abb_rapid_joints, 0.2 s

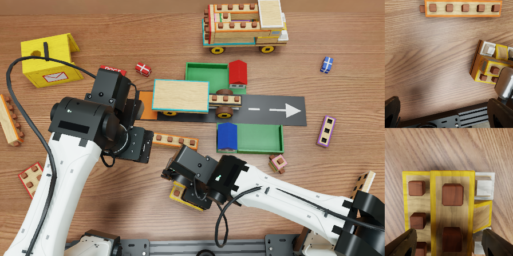R joints 60 90 57 -43 -3 -7, 158 28 83, 10 24 -97, 92 -40 0, 57. L joints -14 78 78 -84 7 -4, 221 170 218, 8 -14 -99, -20 -97 12, 77. Camera 18 44 908, 34 -2 -94, -3 -100 1
T_ROB_R: MoveAbsJ [59.6,90.4,57.2,-42.8,-2.8,-7.0], vmax, fine, tool0;
T_ROB_R: g_MoveTo 57.1;
T_ROB_L: MoveAbsJ [-14.3,77.8,77.9,-83.9,6.6,-4.1], vmax, fine, tool0;
T_ROB_L: g_MoveTo 77.3;

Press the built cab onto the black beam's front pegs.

T_ROB_R: MoveAbsJ [59.6,91.5,56.9,-41.3,-2.8,-6.9], vmax, fine, tool0;
T_ROB_R: g_MoveTo 57.3;
T_ROB_L: g_MoveTo 78.1;
